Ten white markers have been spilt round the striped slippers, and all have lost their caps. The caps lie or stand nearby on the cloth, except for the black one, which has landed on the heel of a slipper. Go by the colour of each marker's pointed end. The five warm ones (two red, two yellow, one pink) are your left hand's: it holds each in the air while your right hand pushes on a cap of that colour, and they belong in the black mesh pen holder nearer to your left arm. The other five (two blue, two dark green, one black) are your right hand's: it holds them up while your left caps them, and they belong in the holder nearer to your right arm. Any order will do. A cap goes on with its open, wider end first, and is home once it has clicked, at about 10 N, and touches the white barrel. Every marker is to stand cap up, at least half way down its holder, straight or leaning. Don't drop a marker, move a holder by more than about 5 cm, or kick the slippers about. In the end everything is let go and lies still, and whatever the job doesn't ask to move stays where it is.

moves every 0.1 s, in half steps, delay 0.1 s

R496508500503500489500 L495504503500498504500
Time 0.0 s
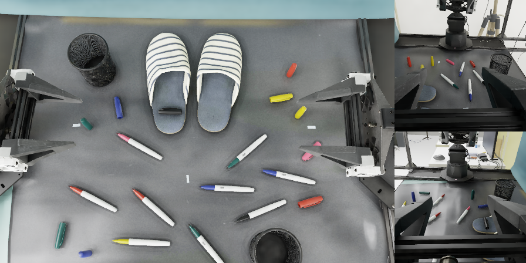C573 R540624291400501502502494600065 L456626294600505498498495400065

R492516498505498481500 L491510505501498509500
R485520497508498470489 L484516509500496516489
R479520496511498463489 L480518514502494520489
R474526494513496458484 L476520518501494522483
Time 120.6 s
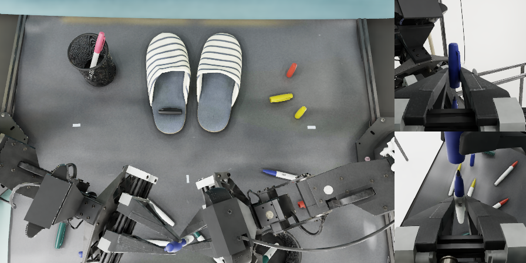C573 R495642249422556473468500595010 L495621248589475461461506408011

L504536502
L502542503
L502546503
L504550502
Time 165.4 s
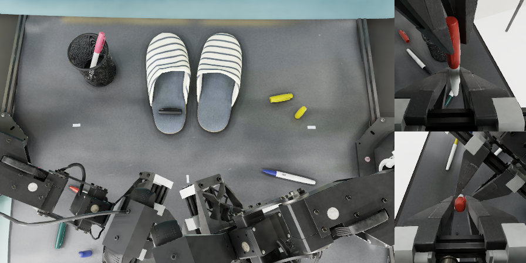C573 R496628247445582486466493594011 L497641249577556469463499407010

R501524497502500492490 L504482500
R501522497501500495490 L504484500
R500518500 L503488501
R499516498 L503488501
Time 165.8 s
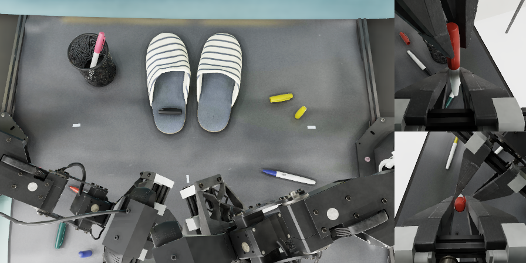C573 R497629247445582486466493594011 L498640249577555469463499407010

R499516498 L502490499
R499516498 L502490499
R499514498 L502490499
R499516498 L503492501
R499516498 L502492499
R501516497 L502492499
R501516497 L502492499
R500518500 L500494500
R500518500 L500494500
R499516498 L500494500
R499518498 L500494500
R499520498 L500494500
R499520498
R499520498
R500520500501502495490
R499518498
R500520500501500495490
R499520498501500495490
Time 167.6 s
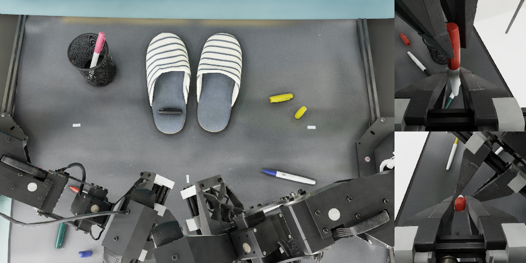C573 R497628247445582486466493594011 L498640248577555468463499407010

R500520500503500494490
R500520500503500494490
R499522498501500495490
R499520498
R499522498501500495490
R500522500503500494490
R502502499503500494490
R505482497501500495490
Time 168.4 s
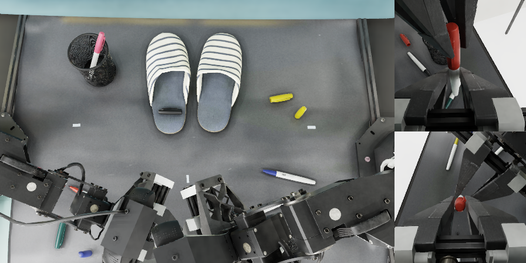C573 R497628247445582486466493594011 L498639248578554468463499407010

R503486498
L498514501
R499508498 L496520500
R498508497 L496520500501500506491
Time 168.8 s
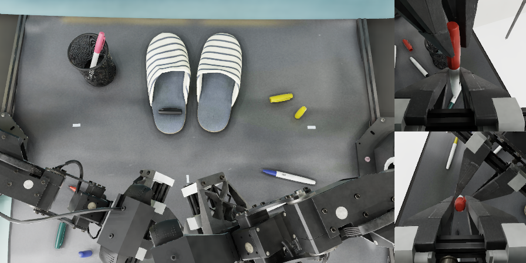C573 R497625248446583486466493594011 L498636249579552468463500407010

R498508497 L496520500
R499508498 L495520499501500506491
R498508497 L496516500
R499508498 L497516499
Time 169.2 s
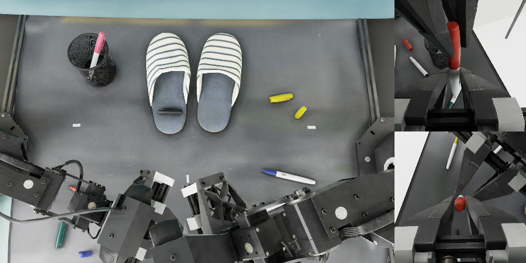C573 R497625248446583486466493594011 L498636249579552468463500407010

R499506498 L497516499
R499506498 L497514499
R499504498 L497514499
L499512498
R501504497 L499510498
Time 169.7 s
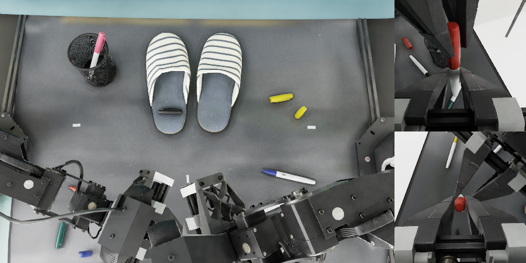C573 R497626248447583487466493594011 L498637249579553468463499407010

L499508498
L497506499
L499504498
L499504498
R501496497 L499504498
R502496499 L499504498
R502496499
R500496500500500500517
R501496497500500500517
